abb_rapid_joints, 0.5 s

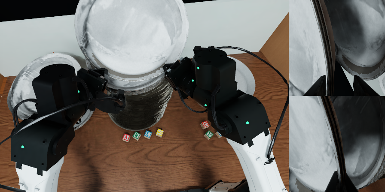R joints 24 88 126 -61 -3 73, 358 -76 491, 81 40 -42, -23 -44 -87, 4. L joints -22 89 131 -68 2 107, 351 108 494, 82 -34 -46, -29 44 -85, 31. Camera 54 11 912, 46 -3 -89, -10 -99 -2
T_ROB_R: MoveAbsJ [24.5,88.3,125.8,-61.4,-2.7,73.0], vmax, fine, tool0;
T_ROB_R: g_MoveTo 4.4;
T_ROB_L: MoveAbsJ [-22.2,89.4,130.6,-68.2,1.8,107.4], vmax, fine, tool0;
T_ROB_L: g_MoveTo 31.0;

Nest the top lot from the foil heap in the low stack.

T_ROB_R: MoveAbsJ [20.3,86.7,124.0,-61.5,-6.5,70.4], vmax, fine, tool0;
T_ROB_R: g_MoveTo 0.5;
T_ROB_L: MoveAbsJ [-18.8,85.2,137.6,-81.3,2.3,104.8], vmax, fine, tool0;
T_ROB_L: g_MoveTo 31.6;
